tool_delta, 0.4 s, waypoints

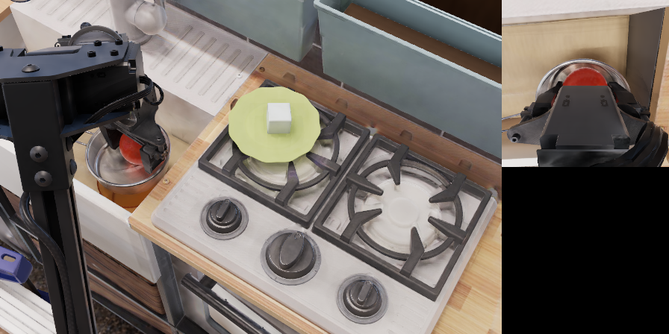R -133 634 429, 1 100 -1, 80 -1 -60, 50. Camera 600, 0 84 54, 100 0 0

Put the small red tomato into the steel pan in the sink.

R495501445499498501499
